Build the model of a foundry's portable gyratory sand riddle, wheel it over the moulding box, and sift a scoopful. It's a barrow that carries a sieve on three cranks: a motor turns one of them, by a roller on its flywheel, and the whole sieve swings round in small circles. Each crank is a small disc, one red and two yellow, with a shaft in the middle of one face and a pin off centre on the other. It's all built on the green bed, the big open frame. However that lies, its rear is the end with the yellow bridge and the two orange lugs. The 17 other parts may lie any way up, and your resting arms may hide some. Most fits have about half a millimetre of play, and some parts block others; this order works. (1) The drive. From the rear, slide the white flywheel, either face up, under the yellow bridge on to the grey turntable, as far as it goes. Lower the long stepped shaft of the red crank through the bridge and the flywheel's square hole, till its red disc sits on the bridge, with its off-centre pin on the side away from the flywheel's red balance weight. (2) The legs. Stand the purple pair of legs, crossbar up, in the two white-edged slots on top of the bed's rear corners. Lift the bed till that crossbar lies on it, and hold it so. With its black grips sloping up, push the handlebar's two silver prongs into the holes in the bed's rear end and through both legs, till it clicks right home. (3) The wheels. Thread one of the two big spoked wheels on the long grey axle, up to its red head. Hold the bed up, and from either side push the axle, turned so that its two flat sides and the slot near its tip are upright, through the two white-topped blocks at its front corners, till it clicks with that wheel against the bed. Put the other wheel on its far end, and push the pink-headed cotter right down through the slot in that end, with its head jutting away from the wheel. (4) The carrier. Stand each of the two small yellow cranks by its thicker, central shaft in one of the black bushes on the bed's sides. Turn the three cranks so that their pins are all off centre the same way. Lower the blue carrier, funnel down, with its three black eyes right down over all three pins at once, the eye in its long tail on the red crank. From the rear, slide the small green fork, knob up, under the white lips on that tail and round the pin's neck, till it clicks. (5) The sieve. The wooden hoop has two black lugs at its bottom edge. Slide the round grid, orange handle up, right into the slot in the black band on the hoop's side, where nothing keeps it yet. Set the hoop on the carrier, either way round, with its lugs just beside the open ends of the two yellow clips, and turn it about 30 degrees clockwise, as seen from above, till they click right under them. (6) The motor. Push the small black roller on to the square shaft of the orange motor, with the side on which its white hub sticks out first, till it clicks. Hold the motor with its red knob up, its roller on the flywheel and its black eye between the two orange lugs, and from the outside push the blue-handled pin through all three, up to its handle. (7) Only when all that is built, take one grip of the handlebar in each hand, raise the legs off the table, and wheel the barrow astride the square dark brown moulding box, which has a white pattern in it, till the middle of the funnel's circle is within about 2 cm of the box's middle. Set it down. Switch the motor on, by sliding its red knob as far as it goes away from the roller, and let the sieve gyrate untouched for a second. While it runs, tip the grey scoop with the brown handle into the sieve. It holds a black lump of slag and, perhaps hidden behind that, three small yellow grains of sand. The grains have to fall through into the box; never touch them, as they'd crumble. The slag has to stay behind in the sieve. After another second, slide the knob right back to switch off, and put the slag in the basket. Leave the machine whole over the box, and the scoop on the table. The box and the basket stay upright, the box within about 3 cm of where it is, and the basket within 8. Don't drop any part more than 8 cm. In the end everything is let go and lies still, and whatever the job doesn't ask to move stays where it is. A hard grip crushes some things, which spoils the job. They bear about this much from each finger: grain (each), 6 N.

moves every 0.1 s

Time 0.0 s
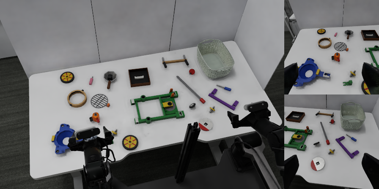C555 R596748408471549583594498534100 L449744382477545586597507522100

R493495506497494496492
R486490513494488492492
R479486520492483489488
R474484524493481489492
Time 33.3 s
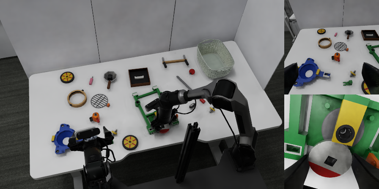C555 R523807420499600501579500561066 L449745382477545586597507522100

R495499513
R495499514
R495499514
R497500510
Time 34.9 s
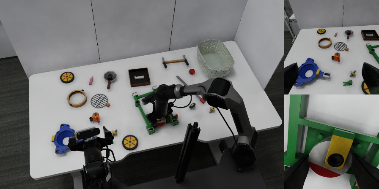C555 R519807428499600501579500561066 L449745382477545586597507522100

hold
hold
R500500503
R500500506
R500500508500501500490
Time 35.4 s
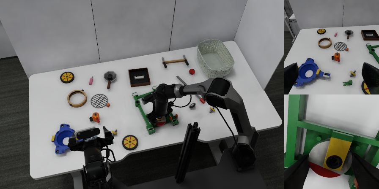C555 R519807430499600501579500561066 L449745382477545586597507522100

R501500508
R501500505
R501500502
hold
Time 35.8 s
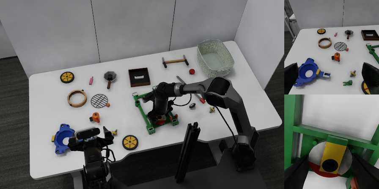C555 R519807431499600501580500560066 L449745382477545586597507522100

hold
hold
R500500500499501500514
R500500500499501500508
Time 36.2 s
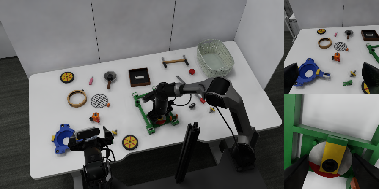C555 R519807431499600501580500560071 L449745382477545586597507522100

R500500500500501500505
hold
R499498500
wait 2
R500492500
R500486500
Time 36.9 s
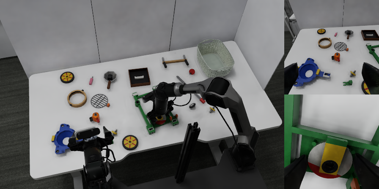C555 R519807431499600500580500560073 L449745382477545586597507522100

R500474500
R500462500
R500469500
R500481499
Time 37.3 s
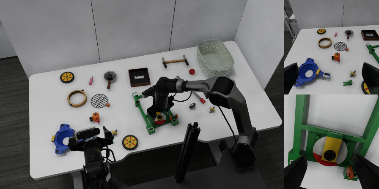C555 R519799432499600501580500559073 L449745382477545586597507522100

R501492499
R501496498
R500496499
R500496499
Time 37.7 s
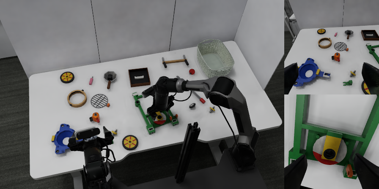C555 R519798432500600501580500559073 L449745382477545586597507522100

R500496499
R500497499
R499498499
hold
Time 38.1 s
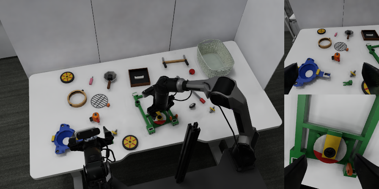C555 R519797432499600501580500559073 L449745382477545586597507522100

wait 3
R508500513503507500500
R516499526506514501500
R515500525506513501500
R520502531507515500495
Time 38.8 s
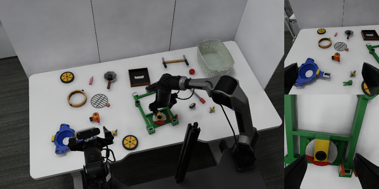C555 R522796437499600505587498549072 L449745382477545586597507522100

R522503535508517500495
R517503528507513501500
R519502531508515501500
R521502534509516501500
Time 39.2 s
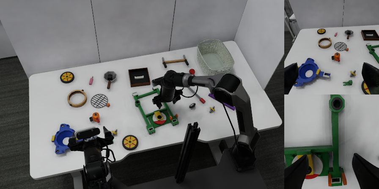C555 R528796446501599512594495533069 L449745382477545586597507522100

R517502527507513500500
R519502531508514500495
R522502534509516500495
R517502528507513501500
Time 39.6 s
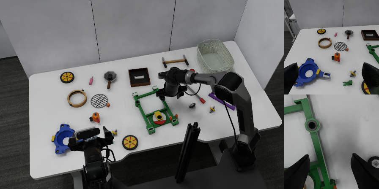C555 R533796454503598519598494518064 L449745382477545586597507522100

R520503530508515501500
R522504533508516500500
R518504527507513500500
R520504530507514500495
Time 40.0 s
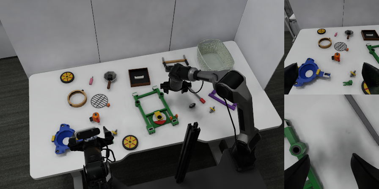C555 R539795463506596526600494499064 L449745382477545586597507522100

R520505534508516500495
R516506528507513500500
R518505532507514500500
R520505535508516500500
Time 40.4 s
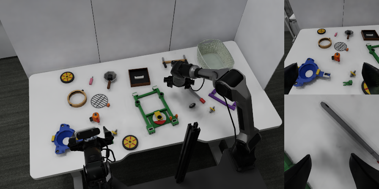C555 R545795473511594533598495480060 L449745382477545586597507522100

R516505529507513500500
R519505531507514500500
R521505534508516499500
R517505528506513499500
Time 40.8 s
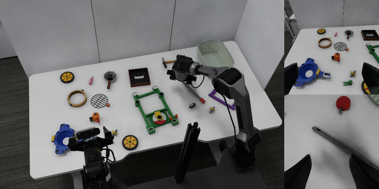C555 R550795482516591538593499463060 L449745382477545586597507522100

R519506527506513499500
R520506526505513499500
R521506526505513498500
R517506518503509498500
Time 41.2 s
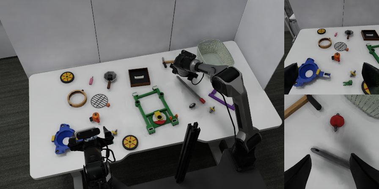C555 R554795491521589542587503450060 L449745382477545586597507522100

R515506515503508498500
R513506513502507498500
R513506513502507497500
R513506512502506497500
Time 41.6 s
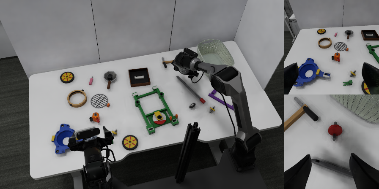C555 R557795494524587543582505443060 L449745382477545586597507522100

R512506511502505497500
R512506510501505498500
R511506510501504498500
R511506509501504498500
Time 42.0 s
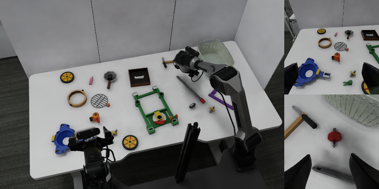C555 R558795497526586543579507439060 L449745382477545586597507522100

R510506507501503497500
R509506505500502497500
R507506503499501497500
R507506502
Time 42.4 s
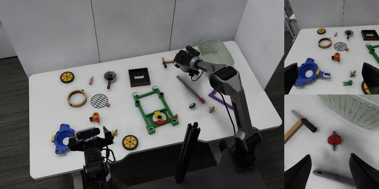C555 R559795498527586544578507438060 L449745382477545586597507522100

R506506502
R506507501
R505505501
R503503501
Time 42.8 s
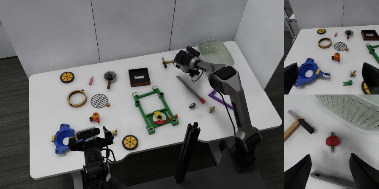C555 R560796499529586543578505437060 L449745382477545586597507522100

R502501501
hold
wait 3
R505509504504502504500
R510518508508505508500
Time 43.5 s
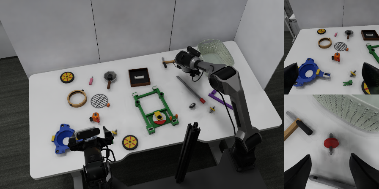C555 R562798499530585543577506436060 L449745382477545586597507522100

R510523510508505509500
R507522512506503508500
R502517511504500505500
R501516507502499502500
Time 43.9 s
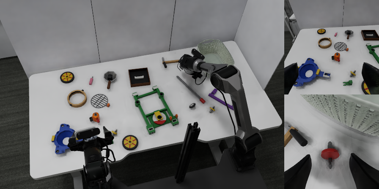C555 R565803503526584548573515434060 L449745382477545586597507522100

R500513504
R499511502
R498507501
R498504501
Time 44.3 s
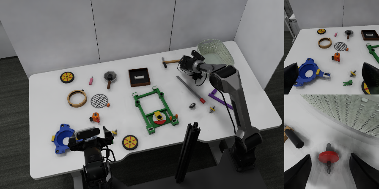C555 R566806504527584548574514434060 L449745382477545586597507522100

R497502501500500502495
R497502501500500503495
R497501501
R496501500
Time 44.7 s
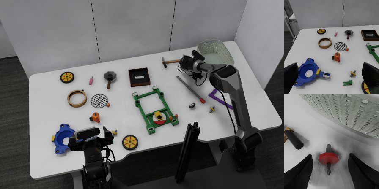C555 R566807504526584548574514434055 L449745382477545586597507522100

R496501500
R497501499
R498501499
hold
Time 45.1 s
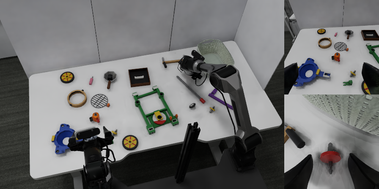C555 R566807504525584548574516434055 L449745382477545586597507522100

hold
hold
hold
R500500499500500499460
R500500499500500499460
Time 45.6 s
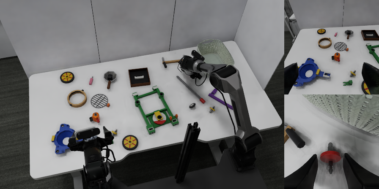C555 R566807504525584548574516434039 L449745382477545586597507522100

R500500499500500500461
R501500500500500500470
R501500500500500499470
R500500499500500499470
R500491500
R501483500
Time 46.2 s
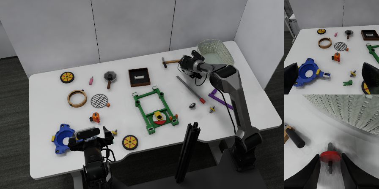C555 R566807504525584548574516434031 L449745382477545586597507522100

R501475500
R500468501
R500473502
R500481502
